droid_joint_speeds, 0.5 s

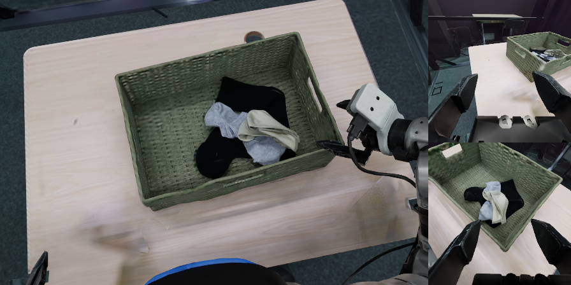R joints -8 -53 -26 -17 12 50 75, 275 -246 169, 55 53 -65, 72 -70 4, 73. L joints 16 19 73 -39 -20 46 -84, 167 279 181, 89 -38 -24, -37 -93 6, 82. Camera 83 -2 734, 33 -7 -94, -20 -98 0

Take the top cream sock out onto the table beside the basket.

[-0.48, -0.29, 0.67, 0.36, 0.06, -0.15, 0.04, 0.19, 0.00, 0.00, 0.00, 0.00, 0.00, 0.00, 0.00, 0.00]
